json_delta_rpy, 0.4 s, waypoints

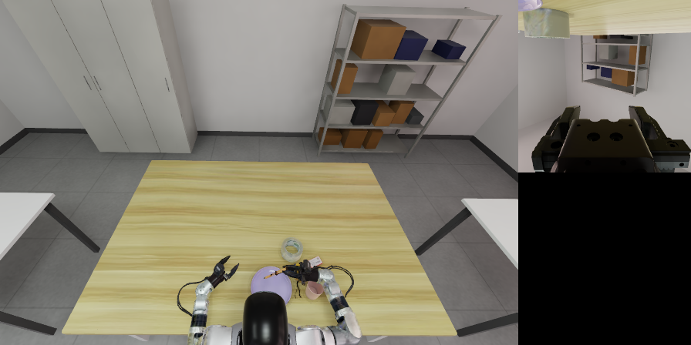R 249 -95 229, 14 99 9, -98 13 14, 15. L 316 133 143, 76 -65 -4, 65 76 -3, 53. Camera -99 28 1144, 71 -1 -71, 1 -100 2

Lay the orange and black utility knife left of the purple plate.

{"right": {"position": {"x": 14.5, "y": 65.1, "z": -15.0}, "rotation": {"roll": 3.4, "pitch": 1.6, "yaw": 16.1}, "grip": 0.00}, "left": {"position": {"x": -39.8, "y": -20.3, "z": 10.0}, "rotation": {"roll": -3.6, "pitch": 3.1, "yaw": -18.7}, "grip": 0.61}}
